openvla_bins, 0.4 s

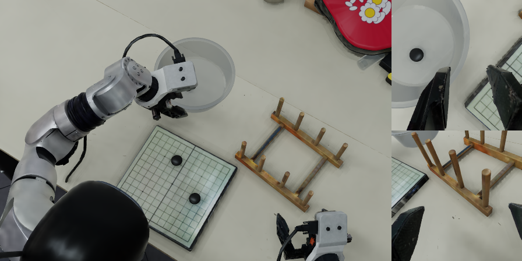R 192 154 1012, -22 -60 77, 97 -6 23, 83. L -29 -50 1096, 55 24 80, 19 89 -40, 35. Camera 1076, 0 -39 -92

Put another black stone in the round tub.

128 128 128 128 128 128 255 119 161 128 128 143 150 127
